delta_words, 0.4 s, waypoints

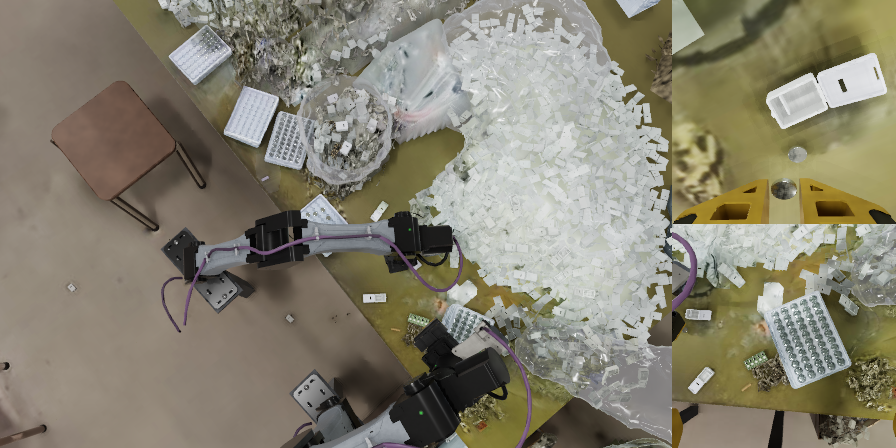R 224 1036 -33, 36 86 36, 69 1 -72, 93. L 142 1311 180, 4 100 1, 20 0 -98, 9. Camera 1357, 0 98 19, 100 0 0

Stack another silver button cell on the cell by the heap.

R right 0 L left 4 down 9 near 7 tipleft 2 close 5
